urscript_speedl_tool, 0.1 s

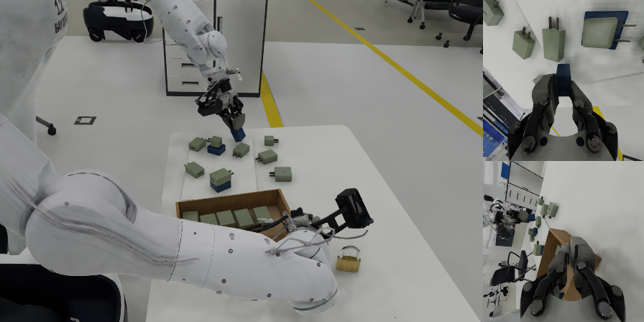R 132 540 589, 18 39 90, 44 79 -43, 0. L -18 550 1009, 33 90 -29, -82 43 37, 21. Camera 612, 0 55 83, 100 0 0

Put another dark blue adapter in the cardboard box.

speedl(in_tool([0.000, 0.000, 0.000, 0.00, 0.00, 0.00]), a=5) # right
rq_move(255) # right
speedl(in_tool([-0.010, 0.047, -0.009, 1.34, -0.12, 0.10]), a=5) # left
rq_move(242) # left
